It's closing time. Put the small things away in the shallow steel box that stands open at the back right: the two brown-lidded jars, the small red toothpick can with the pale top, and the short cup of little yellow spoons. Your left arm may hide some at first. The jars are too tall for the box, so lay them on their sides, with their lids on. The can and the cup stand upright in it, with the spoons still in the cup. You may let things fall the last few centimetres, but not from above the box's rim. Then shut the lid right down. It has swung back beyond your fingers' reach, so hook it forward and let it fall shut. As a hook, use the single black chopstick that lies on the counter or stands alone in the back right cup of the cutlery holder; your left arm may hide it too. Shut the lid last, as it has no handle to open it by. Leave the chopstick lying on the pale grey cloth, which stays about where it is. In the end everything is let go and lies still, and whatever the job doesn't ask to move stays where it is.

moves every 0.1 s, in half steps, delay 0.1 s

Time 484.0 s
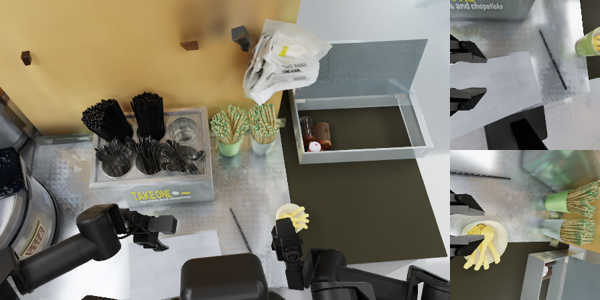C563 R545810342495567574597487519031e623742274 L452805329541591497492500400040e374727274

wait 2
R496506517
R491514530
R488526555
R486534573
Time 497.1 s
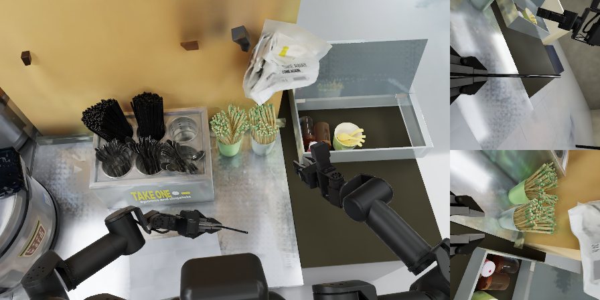C563 R556792388461563567588504548029e623736284 L491808343589544513498533406005e389753279

R411464403501472508500e516482467 L462484497489468468495
R411464403502474510500 L473490498492478475495e494508459
R410464401500474511500 L481496497494486485495e498510470
R410464401498474510500 L493498499497492493495
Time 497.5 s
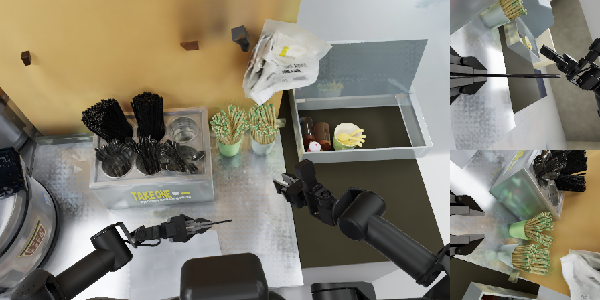C563 R535784366442559557575510565029e627731279 L485805343592528526519526405005e387753271

R409462402499474509500
R409460404502474510505
R409462404500472511505
R416470410499474509505e487538495
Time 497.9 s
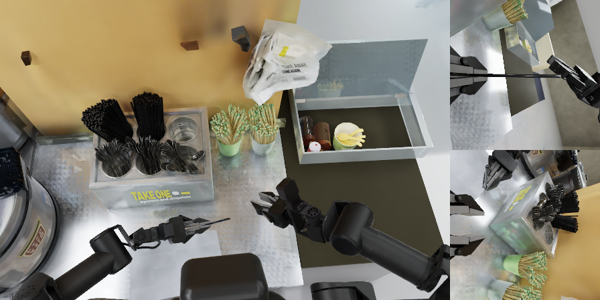C563 R516776347429555545561515578033e626733278 L485805343592528527520525405005e387753269

R423470420499478509500e481550497
R446474445500486506500
R465482465502490504500
R484494483
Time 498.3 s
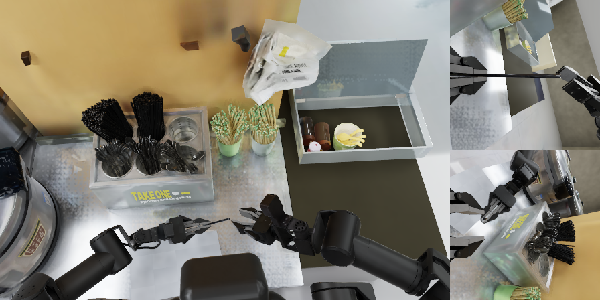C563 R507772337423552538553517583035e624737278 L485805343592528527520525405005e387753269

R495498493
hold
hold
R493510503
R484516504
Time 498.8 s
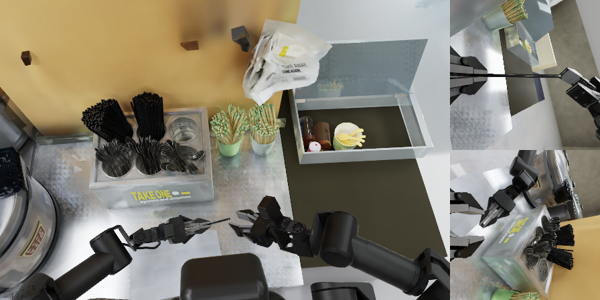C563 R505773337423551537551517584035e622741279 L485805343592528527520525405005e387753269

R475526508
R469534513502500499500
R466534512500500500496
R468530511
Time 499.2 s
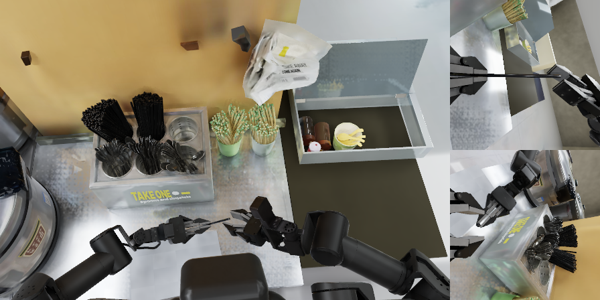C563 R499779339423551537551516584033e617749281 L485805343592528527520525405005e387753269

R476524510500500500494
R482520508
R490512502500500500469
R498504501500500500471
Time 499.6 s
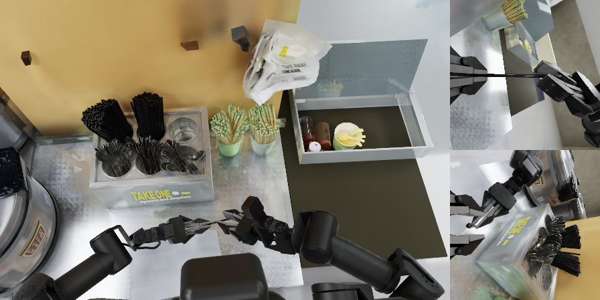C563 R496782340423551538552516584013e613753282 L485805343592528527520525405005e387753269

R500502500500500500482
R499502498498500501492
R499500498498500501492
R499500498498500501492
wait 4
L500500500500500500525
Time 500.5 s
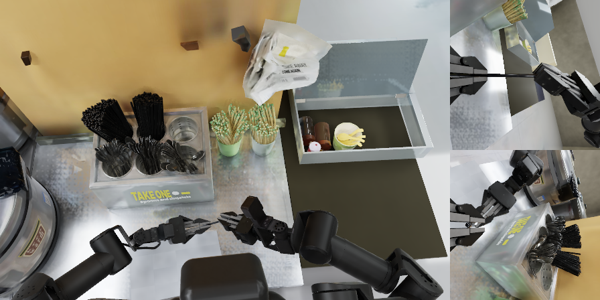C563 R496782340423551538552516584008e613754282 L485805343592528527520525405007e387753269

L500500500500500500525
L500500500500500500520
L500500500500500500506
hold
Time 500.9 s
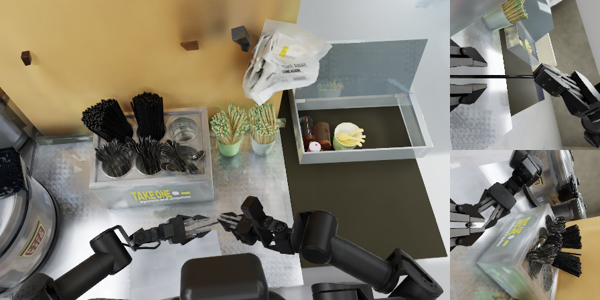C563 R496782340423551537551517584008e613754282 L485805343592528527520525405028e387753269

hold
hold
L485496495
L467490490
L434484482494494502508
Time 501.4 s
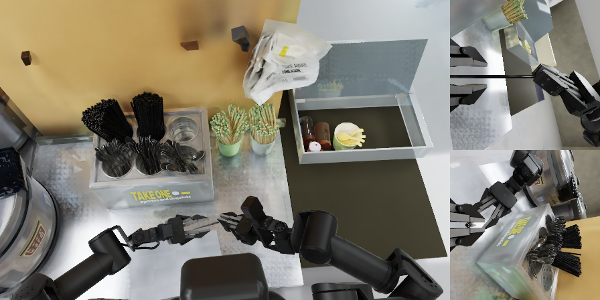C563 R496782340423551537552516584008e613754282 L481803342592528528521525405030e383748266

L409478475491488504508
R514494512502502495492 L385474475485476506522
R525488524503506492492 L376472474478466509518
R548468551508512483492 L370474470475464513529
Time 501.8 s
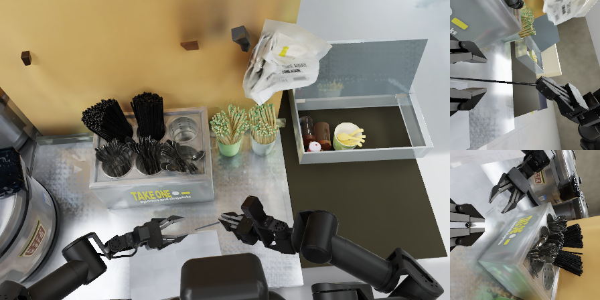C563 R498781342425553539554514583008e614752283 L461798338585534540536517408049e375733260

R568458569510518478492 L371472468475464513521
R583442589515522474492 L374472469476464510530
R590440594515522470492 L373476467474464511521
R592436600515522470492e494476552 L385480469476466510526
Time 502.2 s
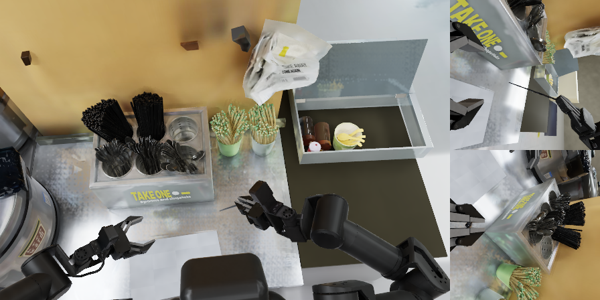C563 R514774356442563552566498575008e615746290 L434791334570548554559505419084e370706254

R592434600516524471492e490476554 L397480472480470509517
R590432599516522471492 L428488478485480506515e514426507
R591434596516518471492 L453494485489486505508e511450511
R588436595516512471492 L481500491494494502500
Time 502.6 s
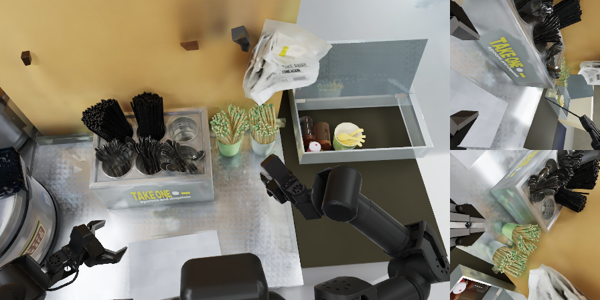C563 R535760377468567567573473563008e615737301 L418788330558557559571501430104e372690253

R590442590514508470492e511430537 L494500496
R591440592514504470492e516422528 L500502496
R595440590515502468492 L500502496
R591442587515498468492 L498502496
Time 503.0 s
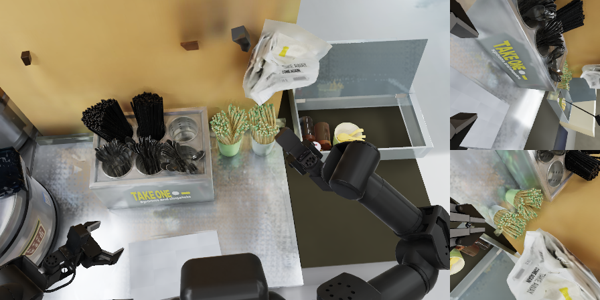C563 R552750394482566573567454558008e617726305 L418788330557557559572501430105e372688253

R589444586514494470492 L498502496
R590446585513488469492 L498504496
R592448585511486469492 L498504496
R594450584510484467492 L498504496
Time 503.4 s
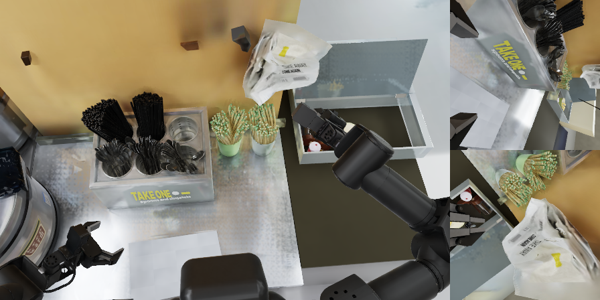C563 R569739412489561578550435557008e620715305 L417788330557557559572501430105e372688253

R597450585511482469492 L501502497
R594454588511482469492 L501502497
R596454594509486470492
R573468606508488477492
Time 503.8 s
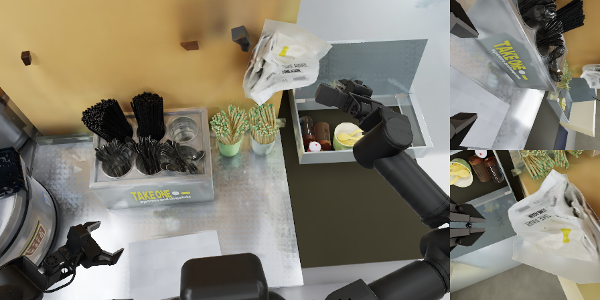C563 R587728430492556582526422557008e618709308 L418788330557557559572501430105e372688253

R555478620506490482492
R526500628502496490492e411510598
R508510631e381504609
R492532599
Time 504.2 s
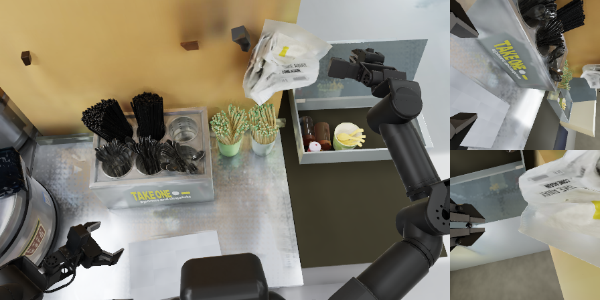C563 R593727458492554584517418555008e603709323 L418788330557557559571500430105e372688253

R500542567
R507544536
R503540518
R505522507
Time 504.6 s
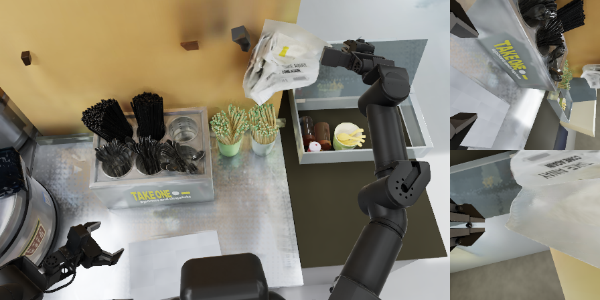C563 R593734465492554584518418555008e589709333 L418788330557557559571500430105e372688253

R501510502
hold
hold
hold
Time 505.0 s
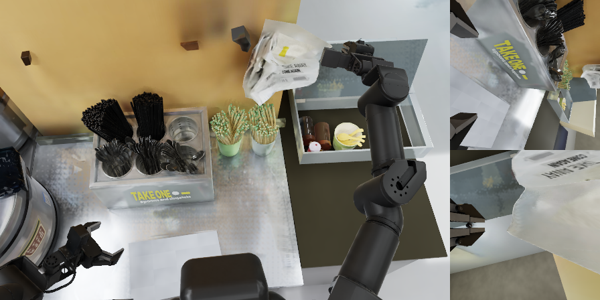C563 R593735465492554584518418555008e588709333 L418788330557557559571500430105e372688253

hold
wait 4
R501506493
R501514487
R504524479
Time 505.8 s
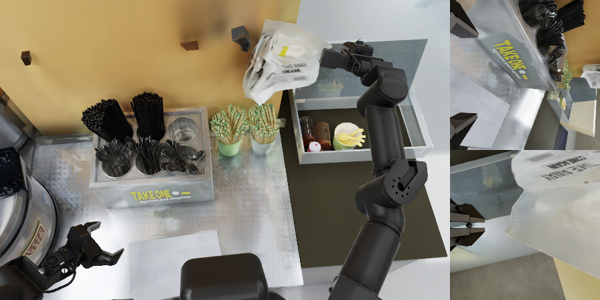C563 R593736464493554584517418554008e592711331 L418788330557557559571500430105e372688253

R503526477
R504520464
R506514452
R508506442
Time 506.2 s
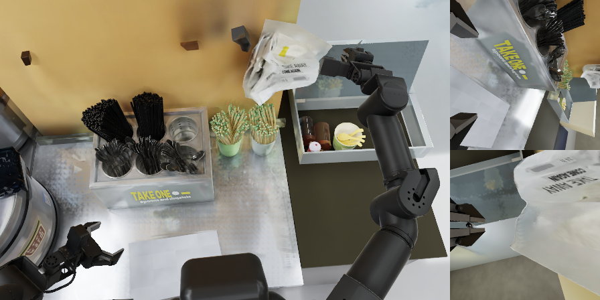C563 R593737458493553585517417553009e601714325 L418788330557557559571500430105e372688253

R507506440
R508506436
R509508433
R507508430
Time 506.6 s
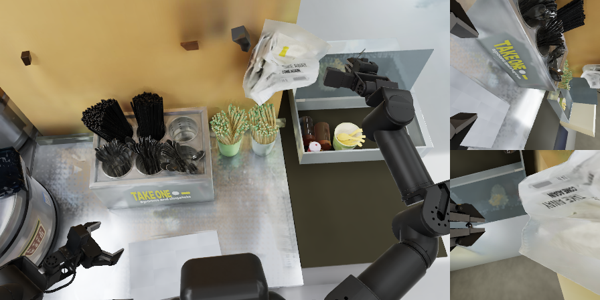C563 R595736445493554584517418554008e613714314 L418788330557557559571500430105e372688253

R506504428
R504494444
R504494459e524506464
R502496480e510510483
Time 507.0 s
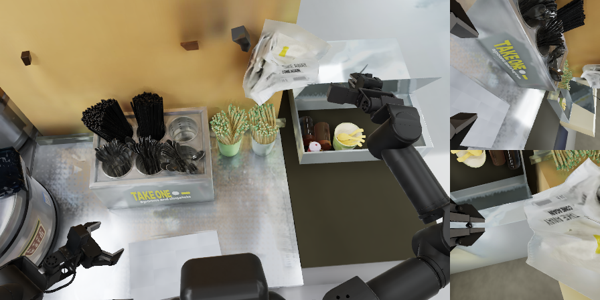C563 R595736435492555583517418555008e619714307 L418788330557557559571500430105e372688253

R503498492
R503498497
R504496498
R504496498
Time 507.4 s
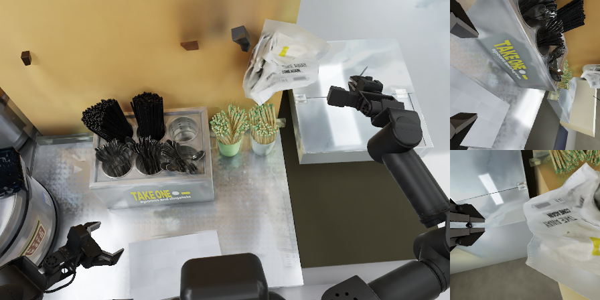C563 R595737434492555583517418555008e620715305 L418788330557557559571500430105e372688253

R504496498
R504496500
R504496500
R504496498
R504496498
R504496498
R504496500
R504496500
R496500484499498503492
R487504469498496505492
R472512440495494509492
R459520418492492512492
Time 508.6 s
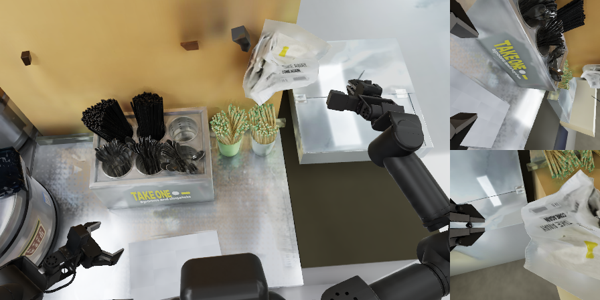C563 R592738428488556582519420557008e623714300 L418788330557557559571500430105e372688253

R444526400492490517492
R437532392490488517492
R430536391488486518492
R423538396487486521492
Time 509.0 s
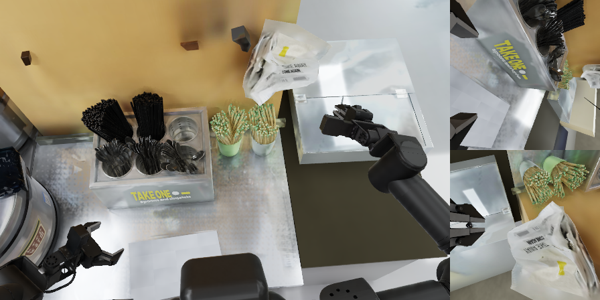C563 R577746405472559575525429566008e629710287 L418788330557557559571500430105e372688253

R418540400485484521492
R417542402485484521492
R416548403486484523492
R413550402484484524492
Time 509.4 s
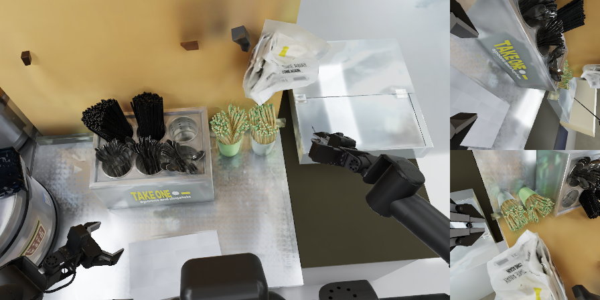C563 R559753386453559566528439574008e631706280 L418788330557557559571500430105e372688253

R414554404483484522492
R412552405483484522492
R409552404482482525492
R410550406484482524492
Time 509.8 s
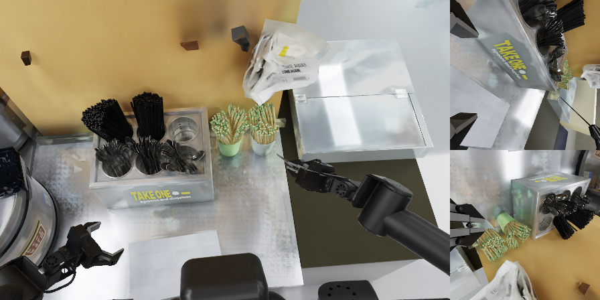C563 R543761370438556555528451582008e631706278 L418788330557557559571500430105e372688253

R410552406482484525492
R406552405482482525492
R406552405482482525492
R406552405482482525492
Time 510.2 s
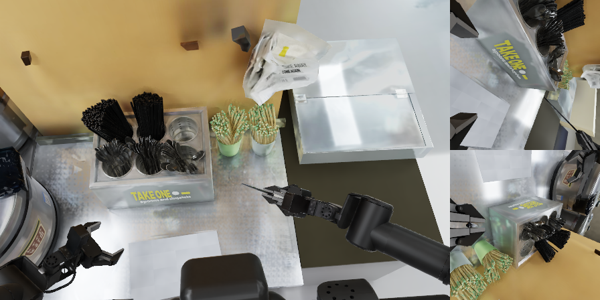C563 R522771350421547539524466591008e630714281 L418788330557557559571500430105e372688253

R404552406482482525492
R405552410480482526492e478592516
R404552412480482526492e471608508
R401550414482484529492
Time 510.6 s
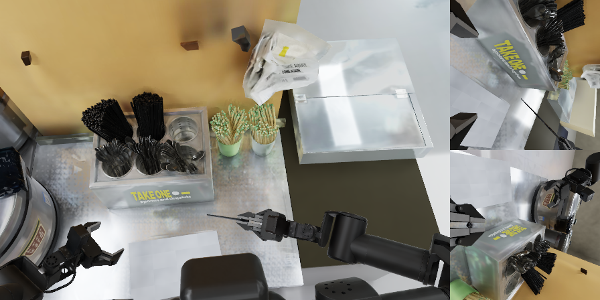C563 R505780335411538525518478596008e625728285 L418788330557557559571500430105e372688253

R397552416480484530492
R397554422481482527492
R394558440481482527492
R392560461481482527492
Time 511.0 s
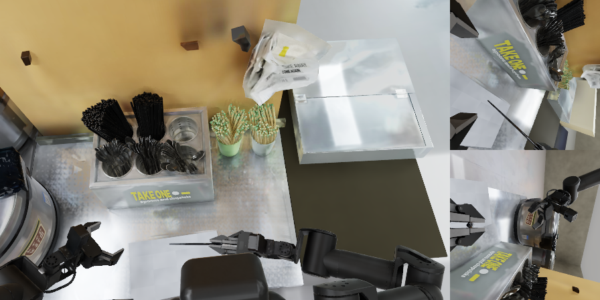C563 R484789320403520510509492599008e614750286 L418788330557557559571500430105e372688253

R413568480486486519492
R435574491491492510492e415578484
R468580496496498500492e442552477
R490576502496502495492
